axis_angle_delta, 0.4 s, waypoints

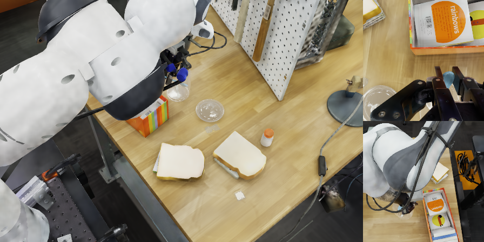R 558 182 121, -39 -5 -92, -12 99 0, 19. Camera 147 -454 944, 35 47 -81, 81 -59 0

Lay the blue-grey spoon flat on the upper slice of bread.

position: -5.0 -0.5 5.9; rotation: 0.14 -0.99 -0.01 15.0; gripper: 0.0
